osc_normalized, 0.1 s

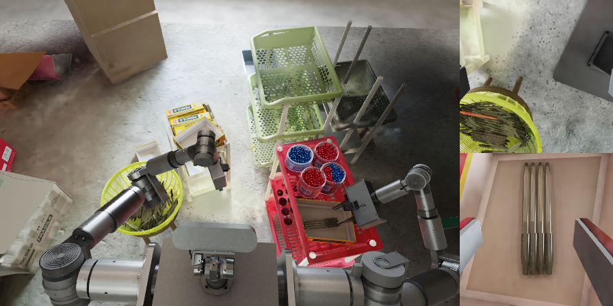R 292 -424 668, -8 53 -84, 99 13 -1, 52. L 412 42 693, 3 -7 -100, -93 -37 0, 79. Camera -109 -34 1700, 54 3 -84, 4 -100 0

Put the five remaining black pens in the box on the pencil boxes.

[0.000, 0.000, 0.000, 0.000, 0.000, 0.000, -0.30, 0.000, 0.000, 0.000, 0.000, 0.000, 0.000, -0.99]
